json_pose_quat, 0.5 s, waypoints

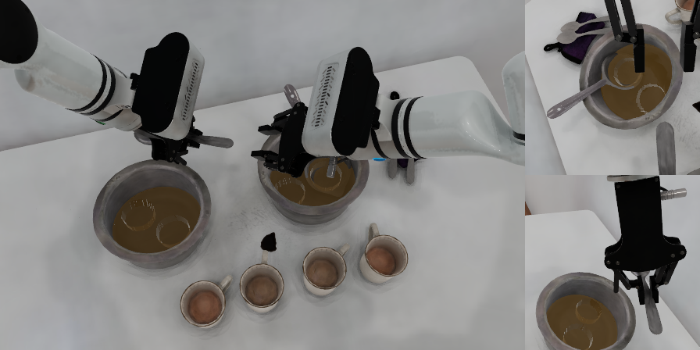R 426 -31 281, 50 56 -66, 85 -45 26, 29. L 484 59 242, 17 -42 -89, -82 44 -36, 10. Camera 118 62 801, 45 -13 -88, -27 -96 0
{"right": {"position": [0.426, -0.031, 0.281], "rotation": [0.098, -0.753, -0.514, -0.398], "gripper": 0.029}, "left": {"position": [0.484, 0.059, 0.242], "rotation": [0.030, 0.478, -0.847, 0.230], "gripper": 0.010}}

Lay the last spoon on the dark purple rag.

{"right": {"position": [0.435, -0.014, 0.276], "rotation": [0.100, -0.752, -0.515, -0.398]}, "left": {"position": [0.483, 0.058, 0.242], "rotation": [0.032, 0.477, -0.848, 0.229], "gripper": 0.000}}
